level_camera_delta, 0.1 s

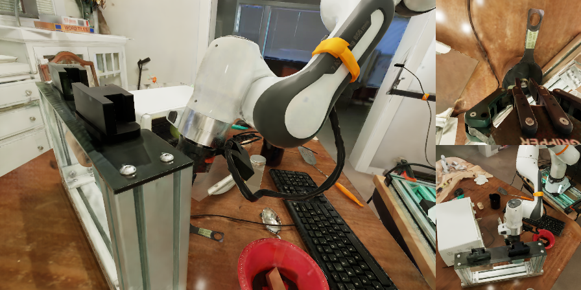R -57 324 316, -26 95 -19, -9 -22 -97, 17. Camera 384, 5 45 89, 99 -11 0

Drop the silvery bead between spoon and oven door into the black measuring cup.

R493519496502495500483
